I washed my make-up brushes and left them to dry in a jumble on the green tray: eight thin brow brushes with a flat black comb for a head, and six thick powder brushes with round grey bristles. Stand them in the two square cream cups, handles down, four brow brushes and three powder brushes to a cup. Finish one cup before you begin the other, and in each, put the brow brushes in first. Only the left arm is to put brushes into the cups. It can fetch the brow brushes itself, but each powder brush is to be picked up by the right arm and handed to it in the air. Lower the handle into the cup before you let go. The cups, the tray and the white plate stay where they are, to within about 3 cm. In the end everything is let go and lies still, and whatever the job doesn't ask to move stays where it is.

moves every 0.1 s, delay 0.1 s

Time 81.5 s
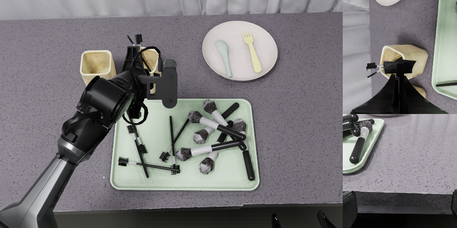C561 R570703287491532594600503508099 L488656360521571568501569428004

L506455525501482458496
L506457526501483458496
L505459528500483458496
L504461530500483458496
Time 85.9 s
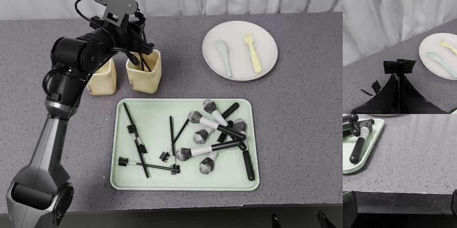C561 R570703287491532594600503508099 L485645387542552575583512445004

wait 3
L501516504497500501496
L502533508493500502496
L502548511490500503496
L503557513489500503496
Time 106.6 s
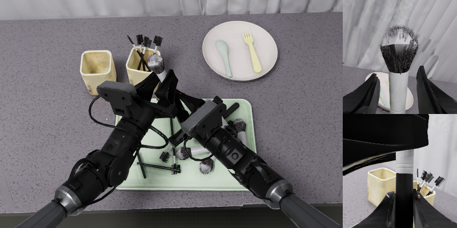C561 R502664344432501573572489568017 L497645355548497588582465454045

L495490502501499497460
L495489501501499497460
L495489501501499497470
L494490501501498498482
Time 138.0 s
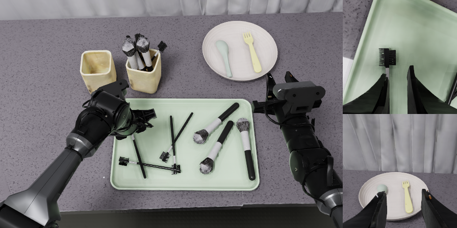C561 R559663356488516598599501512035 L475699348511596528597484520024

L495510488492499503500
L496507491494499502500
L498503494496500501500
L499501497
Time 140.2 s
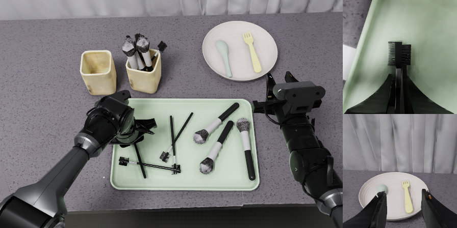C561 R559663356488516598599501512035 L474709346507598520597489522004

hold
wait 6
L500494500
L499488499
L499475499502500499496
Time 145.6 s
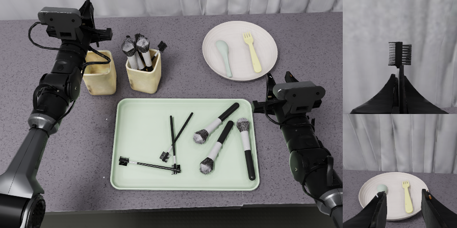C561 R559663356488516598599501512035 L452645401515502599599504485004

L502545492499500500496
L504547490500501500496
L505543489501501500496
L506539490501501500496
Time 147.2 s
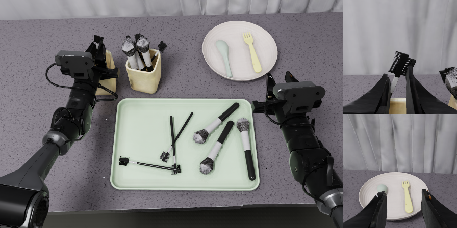C561 R559663356488516598599501512035 L453672396515505599599504485021

hold
L500499495
L499496491
L498492483
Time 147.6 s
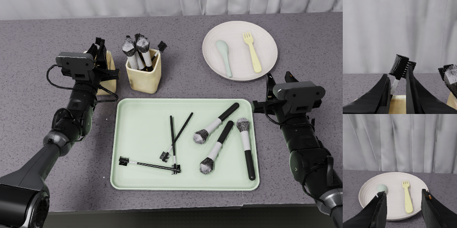C561 R559663356488516598599501512035 L453673395515505599599504485021

L497489477
L506486471494503510500
L515485468488506520500
L523496467482510528500
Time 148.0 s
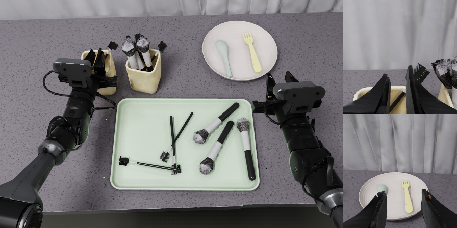C561 R559663356488516598599501512035 L456669385519514597597514480021

L525509467479513531500
L524519466478516530500
L522521464478518530500
L521522461479522529500
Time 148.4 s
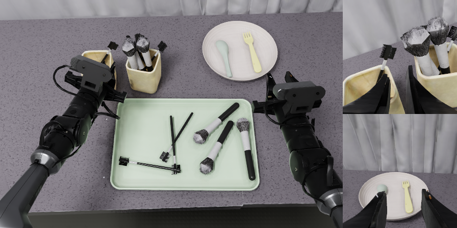C561 R559663356488516598599501512035 L464674376524540588585535461021

L521523458479525527500
L522525454479527523500
L521526450479528522500
L519527447479530520500
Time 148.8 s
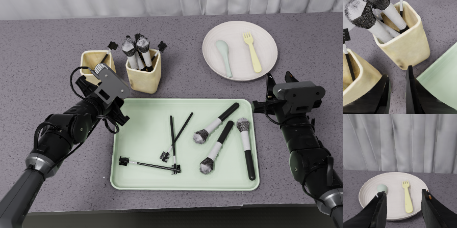C561 R559663356488516598599501512035 L471681362532564570557545432021

L517527445478531519500
L515528442478532517500
L514529440477533515500
L512530438475534513500
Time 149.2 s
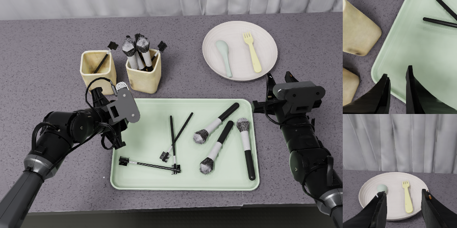C561 R559663356488516598599501512035 L475688346535582545521540411021

L510531437473535511500
L509533445474529508500
L508535453475524506500
L507531465478516503500
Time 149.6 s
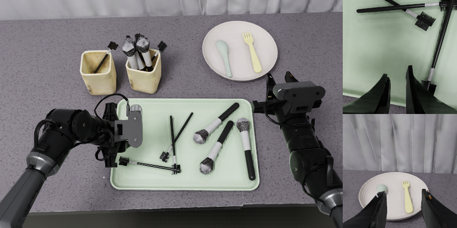C561 R559663356488516598599501512035 L476696332534592518487524404021

L506526472481510501500
L506519476484506500500
L505514477486504499500
L505511477486504499500
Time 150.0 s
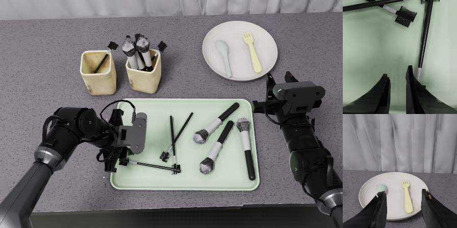C561 R559663356488516598599501512035 L477699331534593513482520404021

L504511477486504499500
L504511478486503499500
L504510478486503499500
L503508480488503500500
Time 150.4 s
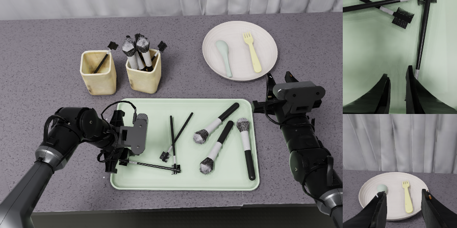C561 R559663356488516598599501512035 L478700329535593508482515403021

L501505484492503500500
L500503488494502500500
L500502492496501500500
L499502495
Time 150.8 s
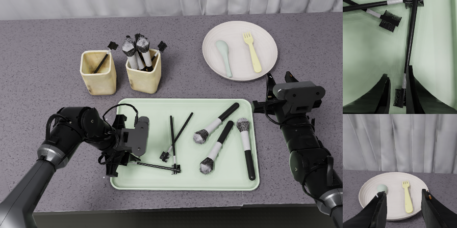C561 R559663356488516598599501512035 L478701326535593503480510402021

L499501498
L499501499
hold
hold
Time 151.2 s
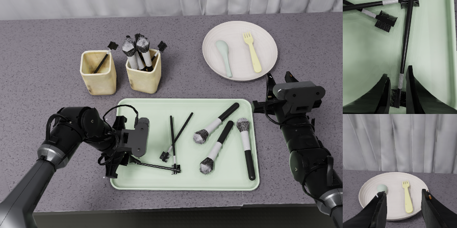C561 R559663356488516598599501512035 L478701326535594502480510402021

hold
L502513499
L504524497499501500500
L504526498
L505520502
L504510503
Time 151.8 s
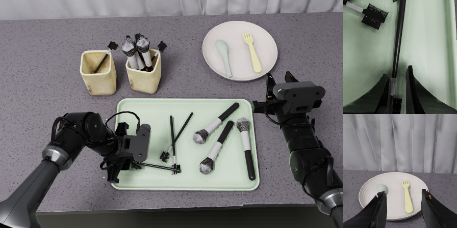C561 R559663356488516598599501512035 L479708324535594499479506402021

L503504503
L502502502
L501502502
L501502502
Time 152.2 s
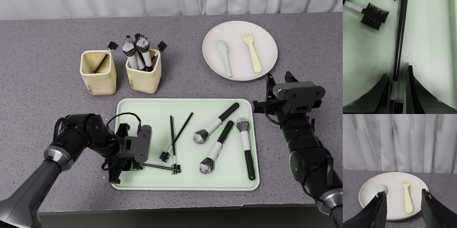C561 R559663356488516598599501512035 L479708324535594499479507402021

L501502502
L501502501
L501502501
L500502501500500500478
L500502500500500500478
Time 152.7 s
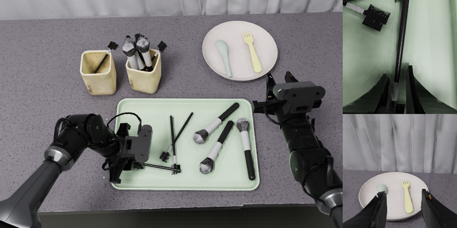C561 R559663356488516598599501512035 L479708325536593500479508402006

L500502500500500500491
hold
hold
hold
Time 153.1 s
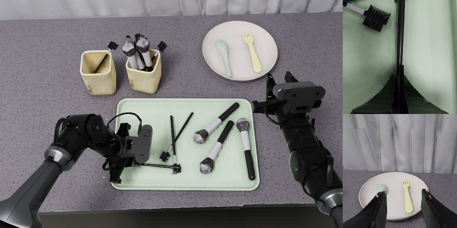C561 R559663356488516598599501512035 L480708325536593500479508403004

hold
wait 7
L499495500
L500489500
L500475499501500500496
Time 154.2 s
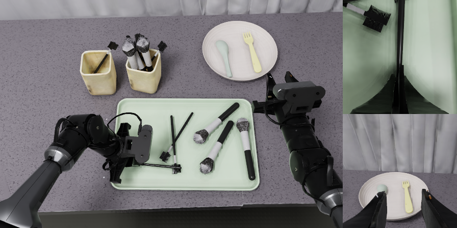C561 R559663356488516598599501512035 L480708325536593501479509403004

L500462500503499499496
L491449516515502503496
L484441532528505508496
L476438545536508513496
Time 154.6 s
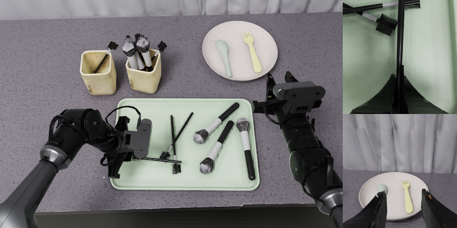C561 R559663356488516598599501512035 L478698329533594510477518404004

L472437551539509516496
L469435555541509518496
L467432557541508520496
L466428556541508522496
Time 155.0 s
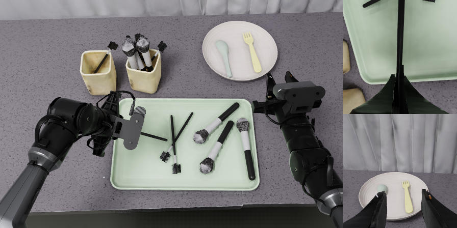C561 R559663356488516598599501512035 L468683346517588544457547423004

L464424556541508524496
L464422554541508526496
L463420552540507528496
L463421550538507531496
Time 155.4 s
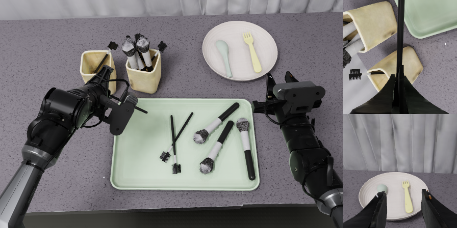C561 R559663356488516598599501512035 L460669360504573568438555444004

L464423549537507533496
L468429548534507536496
L471433546532508538496
L476442545528509540496
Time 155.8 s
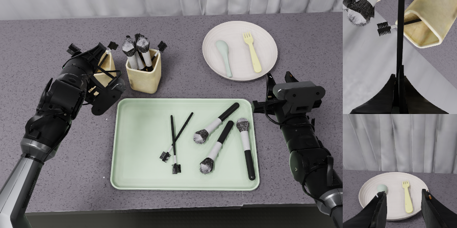C561 R559663356488516598599501512035 L450657375490552585416541465004

L479449544525509542496
L485459537520509537496
L489465529517508531496
L493466519514506522496
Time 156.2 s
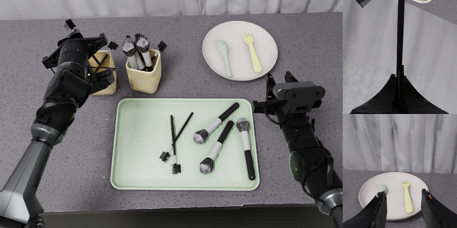C561 R559663356488516598599501512035 L444657389483536592403508478004

L494465512513505516496
L495461506512503510496
L495459502512503507496
L495459500511502505496
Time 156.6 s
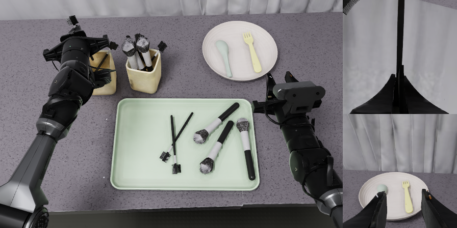C561 R559663356488516598599501512035 L443658391482534592402502481004

L496458499511502505496
L495459499511502505496
L495459499511502505496
L496464498509502504496
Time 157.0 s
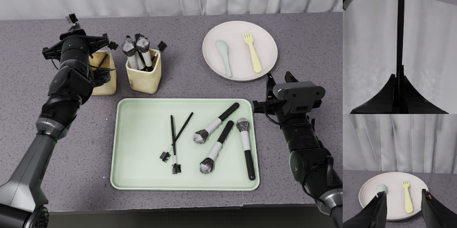C561 R559663356488516598599501512035 L443655392483530594402501482004

L497472497507501503496
L498482497504500501496
L499492499
hold
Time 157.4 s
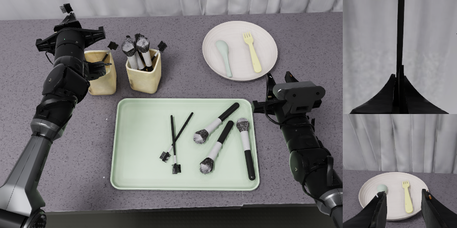C561 R559663356488516598599501512035 L442648392483524596401499483004

hold
L499502500
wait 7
L501518502496500501496
L501533504494500501496
L503551505491500502496
